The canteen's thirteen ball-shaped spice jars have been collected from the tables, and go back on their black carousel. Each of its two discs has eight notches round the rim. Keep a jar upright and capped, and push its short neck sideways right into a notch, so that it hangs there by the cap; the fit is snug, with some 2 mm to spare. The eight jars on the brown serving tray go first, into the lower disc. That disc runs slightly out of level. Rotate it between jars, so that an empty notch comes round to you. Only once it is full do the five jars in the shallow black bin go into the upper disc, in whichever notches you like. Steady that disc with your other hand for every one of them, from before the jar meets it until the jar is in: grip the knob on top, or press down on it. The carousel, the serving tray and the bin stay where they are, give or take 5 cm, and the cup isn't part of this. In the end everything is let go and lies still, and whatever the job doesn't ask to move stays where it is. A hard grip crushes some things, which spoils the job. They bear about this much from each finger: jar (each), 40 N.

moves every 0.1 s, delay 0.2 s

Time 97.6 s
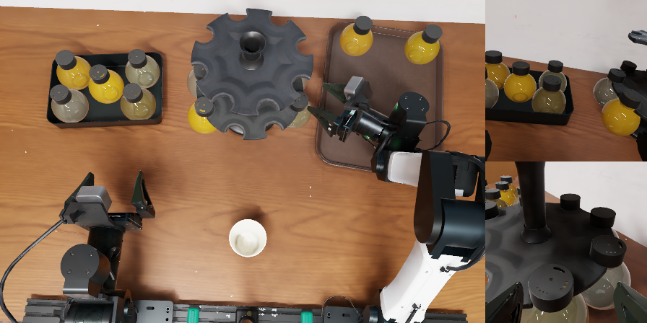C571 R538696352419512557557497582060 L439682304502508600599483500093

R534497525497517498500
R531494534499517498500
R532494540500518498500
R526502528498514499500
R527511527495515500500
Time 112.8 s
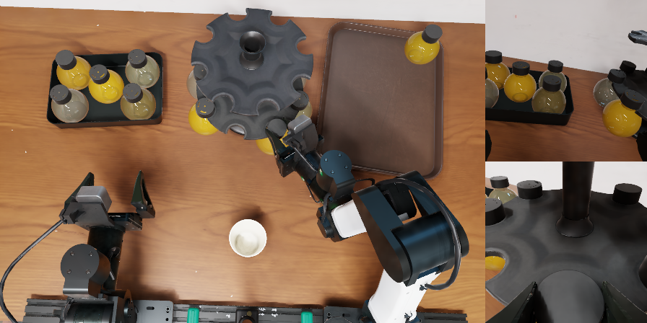C571 R515703337445517582583500555040 L439682304502508600599483500093

hold
hold
hold
R504499504501495500520
R510499507502491500520
R517502510501485500512
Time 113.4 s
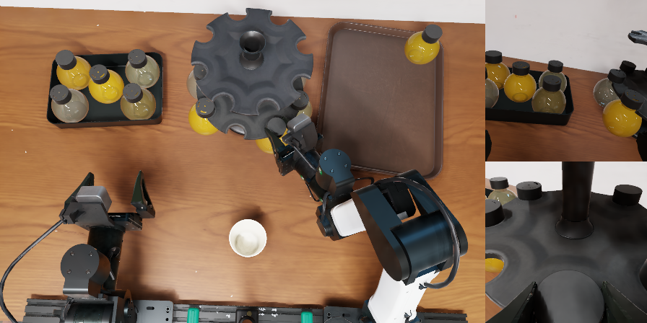C571 R515703338445517582583500556044 L439682304502508600599483500093

R523511509500481498500
R521513509499478497500
R516513506499477497500
R510511503500476498500
R508510502500477499500
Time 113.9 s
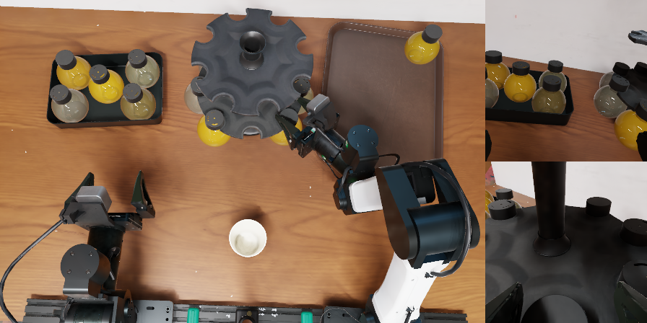C571 R523700347432512573573499568060 L439682304502508600599483500093

R507511501500480499500
R507511500500482499500
R506511500500484499500
R507512500499486499500
R507512499499489499500
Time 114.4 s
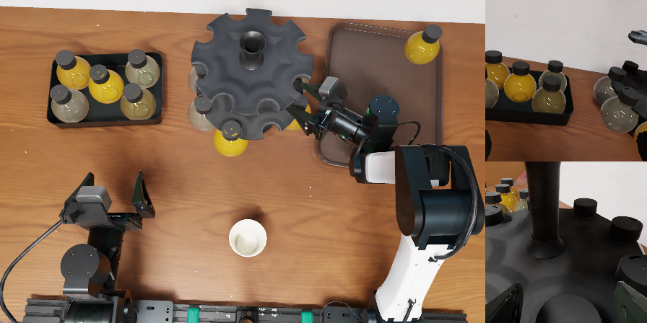C571 R526699353417510555555497583060 L439682304502508600599483500093

R506512498499491499500
R506512496499493499500
R506512496498495499500
R508512492498500500500
R510512489498505500500
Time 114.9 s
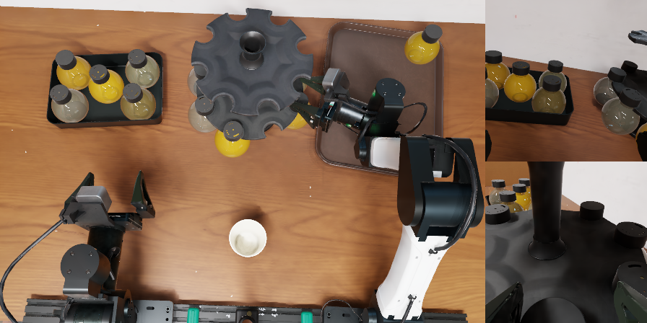C571 R526699356411510544544496590060 L439682304502508600599483500093

R517511485496508500500
R524510483491511500500
R537499488493516499500
R546489493496520498500
R541493495496518498500
